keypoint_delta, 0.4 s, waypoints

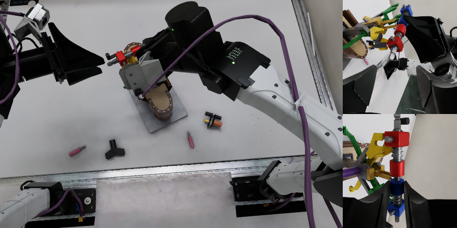R -62 513 348, -77 51 38, -29 -81 50, 21. L -174 499 296, 86 25 46, 36 -92 -18, 66. Camera 804, -1 94 33, 100 1 0

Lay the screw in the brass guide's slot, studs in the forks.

R500496501494478519507511498 L498505500503497496501506496
